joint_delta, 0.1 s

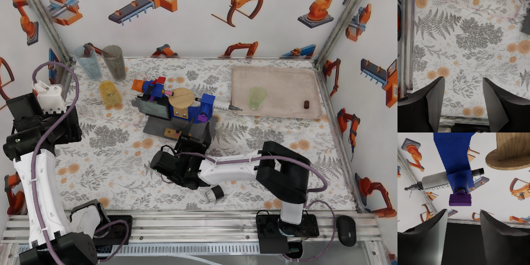R joints 72 107 63 -13 79 -109, 280 -14 205, 96 -22 -16, 25 93 25, 44. L joints 23 54 61 -53 12 14, 237 376 234, 71 6 -71, 9 -100 0, 51. Camera -172 7 954, 49 -2 -87, -1 -100 2

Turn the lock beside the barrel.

R492477468570486449499 L500500500500500500501
